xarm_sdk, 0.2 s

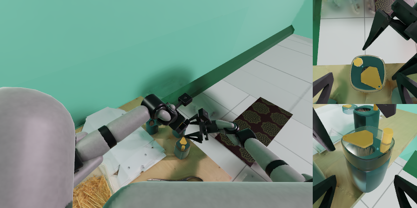R 488 -85 43, 12 92 -37, 99 -13 -1, 78. L 493 -40 104, 38 -47 -80, -79 -62 -1, 86. Base. Camera 65 60 653, 69 0 -72, 0 -100 0
right.set_servo_cartesian([487.9, -85.1, 43.4, -178.9, -68.6, 81.3])
right.set_gripper_position(736)
left.set_servo_cartesian([492.7, -39.6, 103.7, -179.0, -36.8, -52.6])
left.set_gripper_position(812)
base.move(0.0, 0.0, 0.0)

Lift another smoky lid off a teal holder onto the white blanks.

right.set_servo_cartesian([491.3, -62.3, 41.9, -179.7, -68.8, 82.1])
right.set_gripper_position(748)
left.set_servo_cartesian([494.4, -41.4, 87.7, -178.8, -36.4, -52.4])
base.move(-0.1, 0.1, 0.0)
